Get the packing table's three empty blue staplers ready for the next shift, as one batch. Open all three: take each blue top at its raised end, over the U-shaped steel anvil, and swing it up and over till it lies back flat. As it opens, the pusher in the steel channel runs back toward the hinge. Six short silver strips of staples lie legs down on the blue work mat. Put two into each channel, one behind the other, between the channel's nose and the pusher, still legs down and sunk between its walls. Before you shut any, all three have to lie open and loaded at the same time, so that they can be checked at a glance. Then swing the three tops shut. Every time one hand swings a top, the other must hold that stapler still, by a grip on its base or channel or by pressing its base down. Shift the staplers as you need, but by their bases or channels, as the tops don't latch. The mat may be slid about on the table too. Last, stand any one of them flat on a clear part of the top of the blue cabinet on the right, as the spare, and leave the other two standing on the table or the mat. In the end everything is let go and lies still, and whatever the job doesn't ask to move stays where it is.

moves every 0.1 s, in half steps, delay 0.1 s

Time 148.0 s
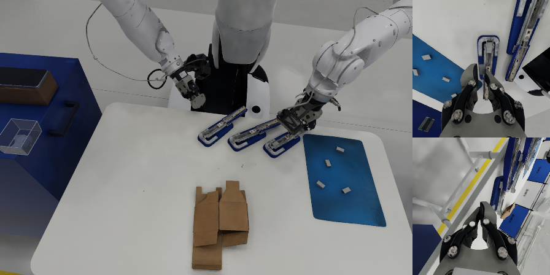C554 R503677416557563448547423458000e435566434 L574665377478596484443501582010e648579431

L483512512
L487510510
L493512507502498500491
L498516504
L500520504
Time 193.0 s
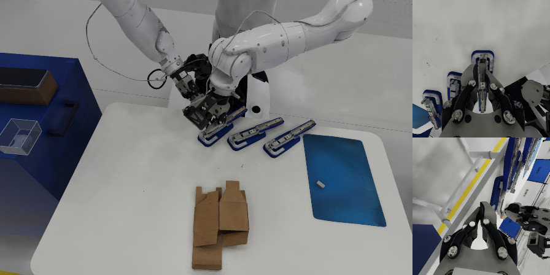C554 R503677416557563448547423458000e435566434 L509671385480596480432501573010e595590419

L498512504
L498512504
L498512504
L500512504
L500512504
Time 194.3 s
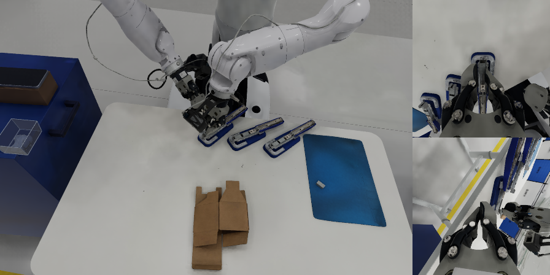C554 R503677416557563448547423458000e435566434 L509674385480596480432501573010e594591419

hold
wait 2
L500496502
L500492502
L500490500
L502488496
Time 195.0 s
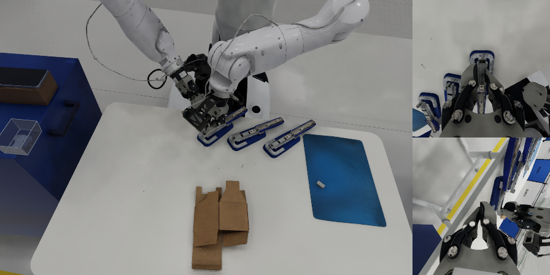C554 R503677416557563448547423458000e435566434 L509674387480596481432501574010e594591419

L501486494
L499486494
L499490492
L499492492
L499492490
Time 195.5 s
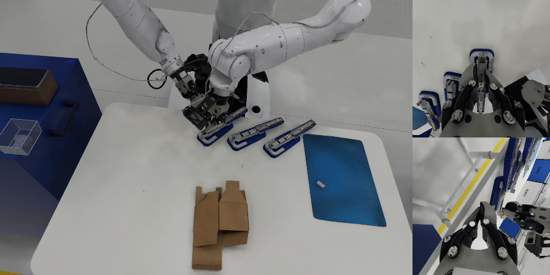C554 R503677416557563448547423458000e435566434 L509673387481596481433501574010e595591419

L499492490
L499492490
L499496494
L502498496
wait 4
L500498498
L498496500500502500491
L498498500
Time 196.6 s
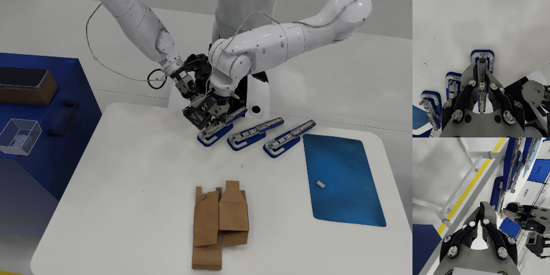C554 R503677416557563448547423458000e435566434 L509672386480596481432501574010e595590419

hold
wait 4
L498502502
L498504502
L498504502
L498506502
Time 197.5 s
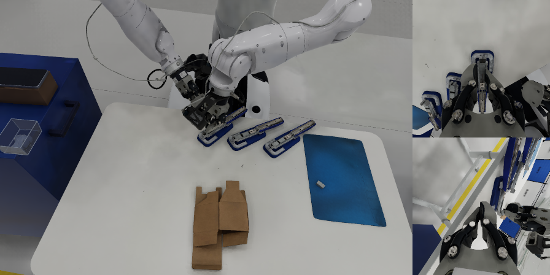C554 R503677416557563448547423458000e435566434 L509672386480596481433501574010e594590419

L498508502
L498508500
L500504500
L500502502
hold
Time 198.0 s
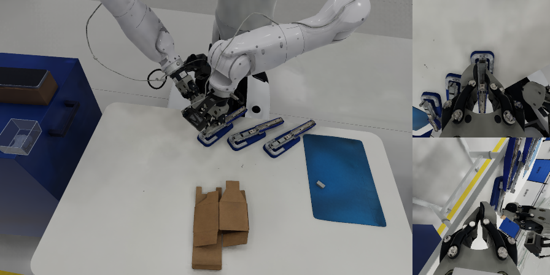C554 R503677416557563448547423458000e435566434 L509673386480596481433501574010e594590419

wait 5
L500504500
L500506500
L500506500
L498504500
hold
hold
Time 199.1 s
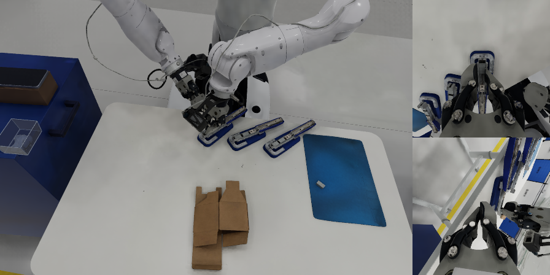C554 R503677416557563448547423458000e435566434 L509674386480596481433501574010e594591419

hold
hold
L498500500500500500514
L498500500500500500507
L500500500500500500505
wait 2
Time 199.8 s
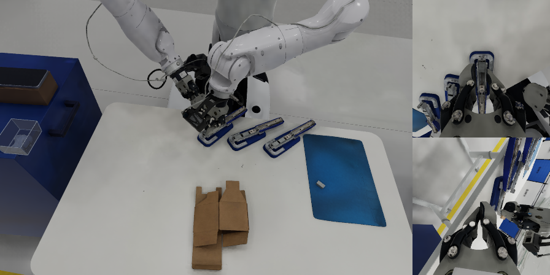C554 R503677416557563448547423458000e435566434 L509674386480596481433501574018e594591419

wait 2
L500484500
L500468500
L522460485502488500500
L543462473506474499500
L560474465506466499505
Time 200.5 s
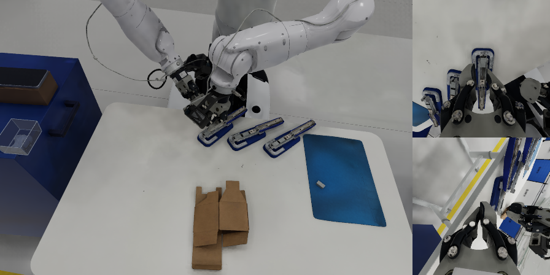C554 R503677416557563448547423458000e435566434 L510670386481596481431500572018e596589418

L562480464506466501505
L547488474504476500500
L547492474504476500500
L555492473506472499500
L549496474504476500500
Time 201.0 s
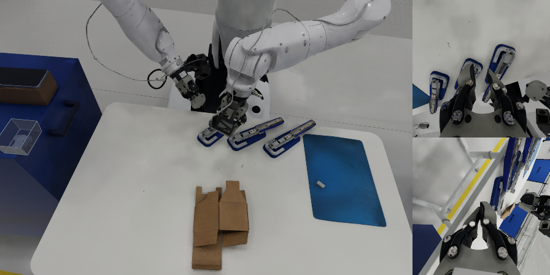C554 R503677416557563448547423458000e435566434 L525666378487597481413498550022e605588417

L548496476504476500506e523512509
L555496473506470499506e527514511
L550498476504474500500
L549500474502474500500
L557500473504470500500
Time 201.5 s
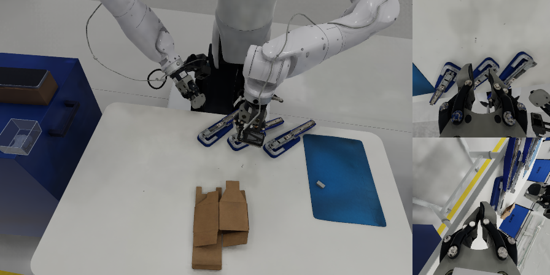C554 R503677416557563448547423458000e435566434 L538665371492598482404498529027e611590419

L549500474504476500500
L549500474502474500500
L557500473504468500500
L549500474502474500500
L549502474502476500500
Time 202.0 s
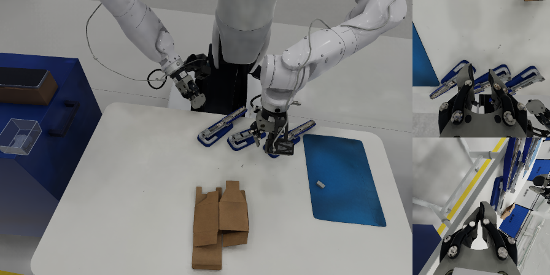C554 R503677416557563448547423458000e435566434 L551665365497598483400498506027e616590420

L557504473502470500500
L553502474502474498500
L549502474502474500500
L553504474502470500500
L542508483502474502500
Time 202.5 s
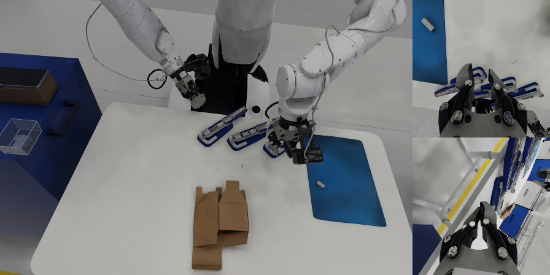C554 R503677416557563448547423458000e435566434 L564665357503598482401500484027e618593423

L540508483502474504500
L551506476500468502500
L544506481502474502500
L538510483502474504500
L553510474500468500500
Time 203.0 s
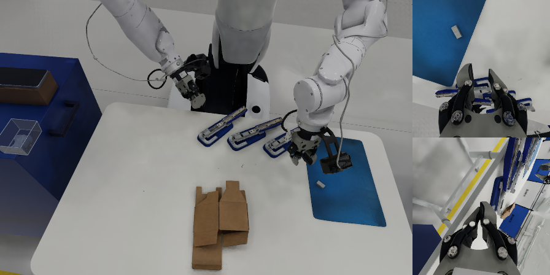C554 R503677416557563448547423458000e435566434 L577667351507598483408500462027e614601428

L544510481500474502500
L537512486502476504500
L542512479500476500500
L540512479500476500500
L519506490500486502500
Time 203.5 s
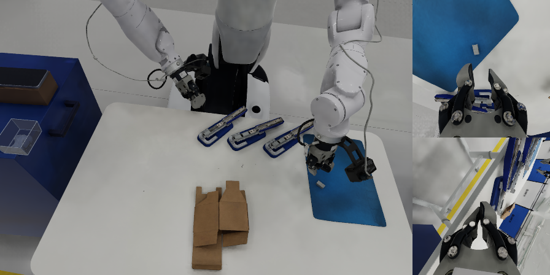C554 R503677416557563448547423458000e435566434 L589669346512598485418501442027e609603429

L513506490498488502500
L517508488498488500500
L517512492500488500500
L515510492500490500500
L509504491498492502500
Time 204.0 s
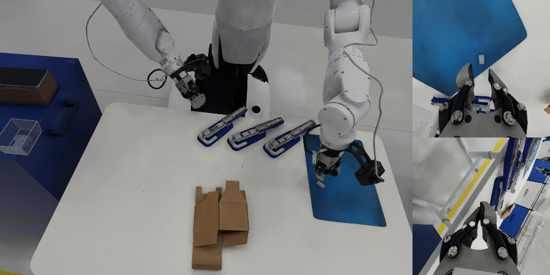C554 R503677416557563448547423458000e435566434 L594672343514598485425501434027e605603428

L503506496500494502500
L500510498e474502501
L498512498500496500500e470504504
L492514503500496504500
L497512504
